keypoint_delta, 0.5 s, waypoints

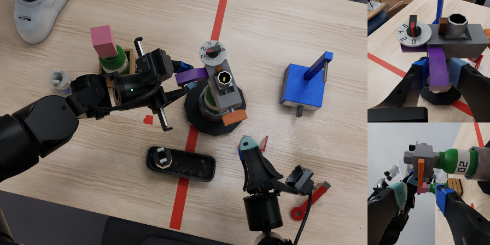R 107 654 90, -34 2 94, 9 100 1, 35. L 13 641 209, 87 39 30, 32 1 -95, 18. Camera 821, 0 98 19, 100 0 0

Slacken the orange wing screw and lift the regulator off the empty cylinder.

R486503541510486501501496502 L500500500494500518505500483
